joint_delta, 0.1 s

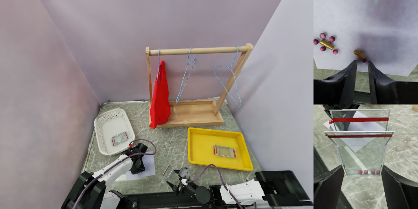R joints 88 78 12 52 36 8, 107 10 108, 62 76 -19, 78 -63 2, 66. L joints -31 80 36 -39 -9 -45, 168 203 19, 18 6 -98, 24 -97 -1, 19. Camera -53 73 893, 66 -1 -75, -5 -100 -3

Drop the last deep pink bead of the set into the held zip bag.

R500500500500500500488 L499499499509497504501
